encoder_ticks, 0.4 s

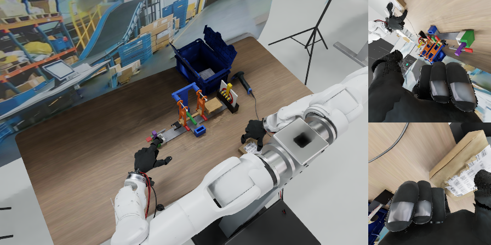R joints -75 -14 13 -129 -53 22 17, 174 -181 30, -41 17 -90, -90 -22 37, 67, tips -39 -102 194, -31 -189 195, -19 -128 102, 4 -122 105, 16 -120 95. L joints 80 -1 -29 -99 11 -47 42, 317 253 216, -13 -94 -33, 98 -17 8, 64, tips -37 96 196, -36 178 201, -21 118 118, -1 114 120, 10 115 110. Camera -109 453 1187, 43 -31 -85, -58 -81 0
1194,1888,2192,584,1445,2300,2240,67,-39,-102,194,-31,-189,195,-19,-128,102,4,-122,105,16,-120,95,2962,2034,1720,923,2172,1513,2531,64,-37,96,196,-36,178,201,-21,118,118,-1,114,120,10,115,110

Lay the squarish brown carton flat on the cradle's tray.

1229,1966,2227,475,1493,2295,2294,69,-38,-102,194,-31,-189,195,-19,-128,102,4,-122,105,16,-120,95,2962,2034,1720,923,2172,1513,2531,66,-37,96,196,-36,178,201,-21,118,118,-1,114,120,10,115,110
